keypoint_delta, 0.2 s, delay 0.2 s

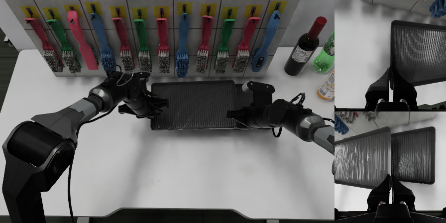R 190 778 379, -28 87 40, 95 31 0, 3. L -76 781 396, 22 97 13, 98 -22 1, 4. Camera 853, -3 89 46, 100 3 0

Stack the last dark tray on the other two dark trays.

R565502507506500502497498502 L564500515495502499503500500
